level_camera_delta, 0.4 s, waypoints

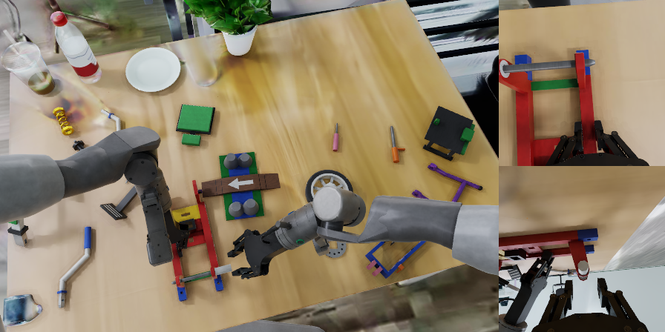R -26 781 156, -68 71 -21, 25 -6 -97, 31. L -165 862 193, 13 87 -48, -97 0 -25, 16. Camera 878, 0 90 43, 100 0 0

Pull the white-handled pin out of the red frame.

R477526493502499501501 L500500500500500500484
